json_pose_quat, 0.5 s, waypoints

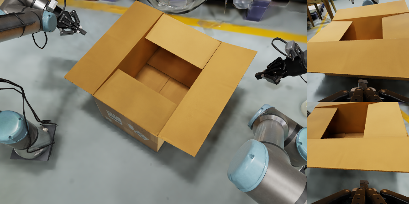R 254 -381 333, 10 61 -79, 91 -38 -18, 0. L 463 356 286, -17 -80 -58, -94 31 -16, 0. Camera -255 -1 1157, 41 2 -91, 6 -100 0
{"right": {"position": [0.254, -0.381, 0.333], "rotation": [0.244, -0.802, -0.501, -0.215], "gripper": 0.000}, "left": {"position": [0.463, 0.356, 0.286], "rotation": [0.327, 0.490, -0.741, 0.322], "gripper": 0.000}}

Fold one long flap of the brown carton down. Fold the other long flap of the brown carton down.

{"right": {"position": [0.264, -0.341, 0.268], "rotation": [0.245, -0.802, -0.501, -0.213]}, "left": {"position": [0.447, 0.308, 0.217], "rotation": [0.328, 0.491, -0.741, 0.321]}}
